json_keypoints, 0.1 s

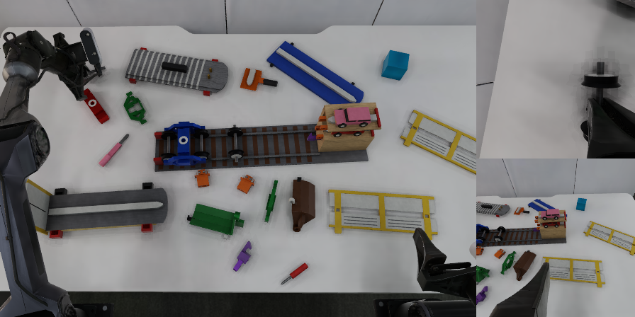R 113 -308 289, 84 3 -55, 2 -100 -2, 99. L 595 388 23, 39 -12 -91, -88 -33 -33, 7. Camera 11 5 845, 38 0 -92, -2 -100 -1
{"right": {"points": [12.5, -311.3, 354.7, 111.9, -248.4, 290.5, 114.2, -367.6, 288.0]}, "left": {"points": [548.0, 403.1, 132.2, 583.2, 384.0, 18.3, 606.9, 392.9, 27.3]}}

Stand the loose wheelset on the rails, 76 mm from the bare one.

{"left": {"points": [547.0, 398.2, 145.3, 585.1, 380.2, 32.5, 602.6, 387.3, 39.0]}}
